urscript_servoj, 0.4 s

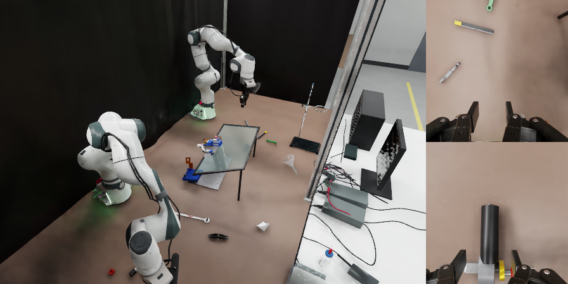R joints -5 34 -25 -106 23 137 -75, 569 -836 78, 3 2 -100, 49 -87 0, 62. L joints -12 -24 -7 -143 -3 117 -19, 381 401 283, -4 1 -100, 3 -100 -1, 39. Camera 954 -1103 1122, -39 70 -60, 88 48 0
servoj([-0.0917, 0.5920, -0.4441, -1.8557, 0.4069, 2.3901, -1.3116]) # right
rq_move(76) # right
servoj([-0.2157, -0.4126, -0.1257, -2.4994, -0.0469, 2.0451, -0.3364]) # left
rq_move(142) # left

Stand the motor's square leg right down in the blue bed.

servoj([-0.0969, 0.6296, -0.4305, -1.8505, 0.4282, 2.4157, -1.3218]) # right
rq_move(144) # left
